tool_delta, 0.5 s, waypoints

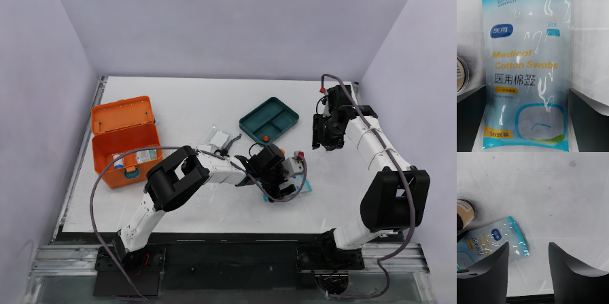R 333 794 521, 4 91 41, 100 -1 -7, 38. L 207 922 434, 72 68 16, 22 0 -98, 86. Camera 940, 3 85 52, 100 -3 0

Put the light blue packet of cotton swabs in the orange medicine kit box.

R500500500500499501501 L490502502499494497482
